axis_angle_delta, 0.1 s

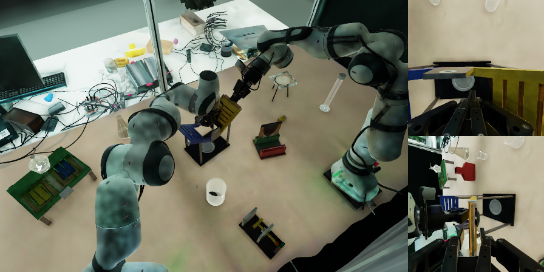R 520 -184 258, -14 81 -58, 10 -57 -82, 34. L 502 -46 161, 5 -10 -99, 18 -98 11, 0. Camera -189 381 1154, 52 -29 -80, -49 -87 0

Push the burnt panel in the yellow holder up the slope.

right position: 0.0 0.0 0.0; gripper: 3.4
left position: -0.2 -1.3 0.6; rotation: -0.87 0.49 0.01 2.5; gripper: 0.0
